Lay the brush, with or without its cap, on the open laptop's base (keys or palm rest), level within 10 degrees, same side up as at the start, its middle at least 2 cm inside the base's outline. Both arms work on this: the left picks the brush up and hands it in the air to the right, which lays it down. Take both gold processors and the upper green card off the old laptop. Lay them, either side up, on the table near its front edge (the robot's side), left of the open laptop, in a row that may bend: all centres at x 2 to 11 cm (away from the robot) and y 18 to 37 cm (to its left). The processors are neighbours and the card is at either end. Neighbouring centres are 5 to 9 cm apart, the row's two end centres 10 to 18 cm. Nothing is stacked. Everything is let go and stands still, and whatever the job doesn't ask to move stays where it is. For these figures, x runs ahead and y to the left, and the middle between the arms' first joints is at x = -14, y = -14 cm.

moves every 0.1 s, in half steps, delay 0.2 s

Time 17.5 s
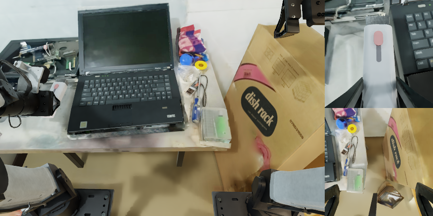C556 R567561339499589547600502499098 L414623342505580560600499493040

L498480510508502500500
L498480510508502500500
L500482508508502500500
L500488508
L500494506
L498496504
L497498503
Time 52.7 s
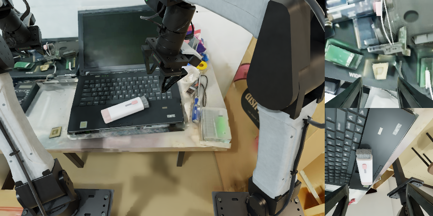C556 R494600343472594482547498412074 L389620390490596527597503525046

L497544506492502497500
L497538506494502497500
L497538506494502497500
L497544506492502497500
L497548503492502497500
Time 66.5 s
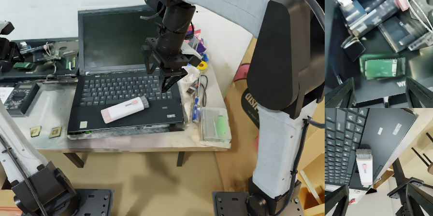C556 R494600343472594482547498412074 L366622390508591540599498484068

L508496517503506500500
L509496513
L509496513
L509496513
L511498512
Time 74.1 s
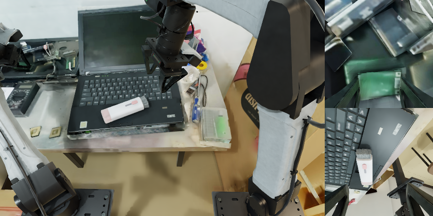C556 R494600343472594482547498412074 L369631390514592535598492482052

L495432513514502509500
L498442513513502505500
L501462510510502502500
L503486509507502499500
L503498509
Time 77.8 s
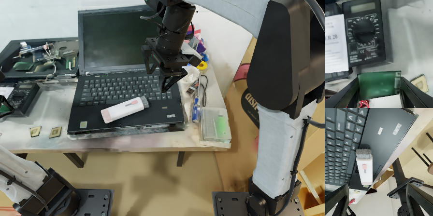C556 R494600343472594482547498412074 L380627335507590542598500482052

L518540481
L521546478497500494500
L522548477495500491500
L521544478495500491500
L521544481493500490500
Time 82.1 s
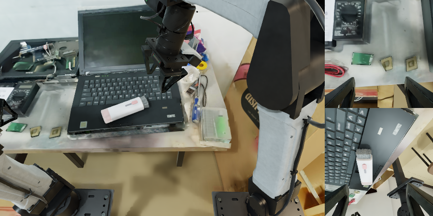C556 R494600343472594482547498412074 L391613324505590544600496497066

L494490503
L497494500
L497496500
hold
hold
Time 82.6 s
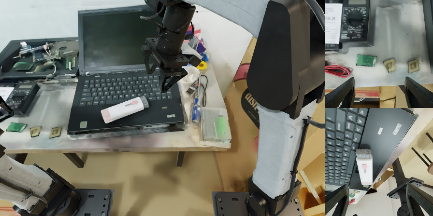C556 R494600343472594482547498412074 L390611325503589546600498498066

hold
hold
hold
hold
hold
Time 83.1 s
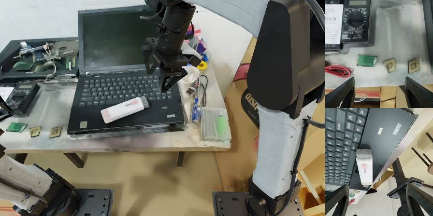C556 R494600343472594482547498412074 L390611325503589546600498498066

hold
hold
hold
hold
hold
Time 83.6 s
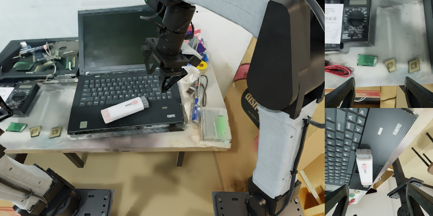C556 R494600343472594482547498412074 L390611325502589545600498498066

hold
hold
hold
hold
hold
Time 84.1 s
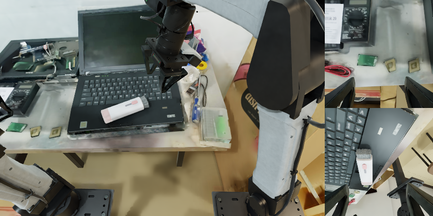C556 R494600343472594482547498412074 L390611325502589545600498498066

done
